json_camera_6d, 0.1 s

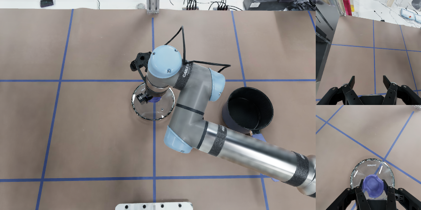R -18 -35 777, -12 23 97, 82 -53 23, 62. L -910 9 533, 9 7 99, 99 -7 -8, 88. Camera 786, 3 -36 -93
{"right": {"position": [-0.018, -0.035, 0.777], "rotation": [-0.567, -0.814, 0.123, 0.815, -0.534, 0.225], "gripper": 0.062}, "left": {"position": [-0.910, 0.009, 0.533], "rotation": [-0.060, -0.996, 0.072, 0.994, -0.066, -0.082], "gripper": 0.088}}

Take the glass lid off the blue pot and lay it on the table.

{"right": {"position": [-0.020, -0.031, 0.786], "rotation": [-0.567, -0.815, 0.119, 0.814, -0.534, 0.227], "gripper": 0.022}, "left": {"position": [-0.910, 0.009, 0.533], "rotation": [-0.060, -0.996, 0.072, 0.994, -0.066, -0.082], "gripper": 0.088}}
